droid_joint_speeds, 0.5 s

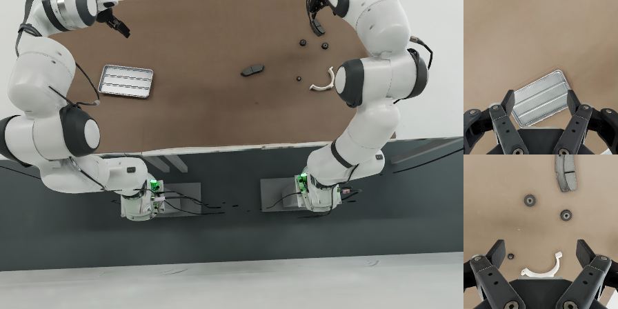R joints 1 14 -4 -94 1 106 -12, 622 -424 201, -5 1 -100, 16 -99 -2, 88. L joints -1 -9 -2 -117 -7 118 41, 555 387 258, 15 -10 -98, -61 -79 -1, 76. Camera -177 -17 1162, 24 0 -97, -5 -100 -1

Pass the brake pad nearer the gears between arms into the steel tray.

[-0.05, 0.20, 0.01, 0.06, 0.01, 0.16, -0.18, 0.00, -0.06, -0.01, 0.08, -0.10, -0.20, 0.07, 0.53, 0.13]
